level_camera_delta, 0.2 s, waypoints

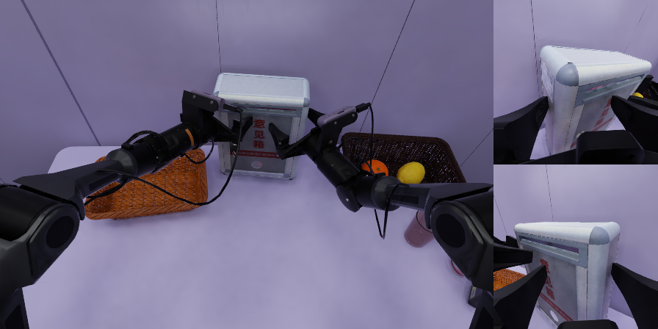R 110 488 527, -51 1 86, 86 0 51, 100. L -35 484 543, 59 24 77, 81 -16 -57, 100. Camera 709, 1 78 63, 100 -1 0

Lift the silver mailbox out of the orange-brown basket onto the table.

R511508498498501500500 L494509497498501501500
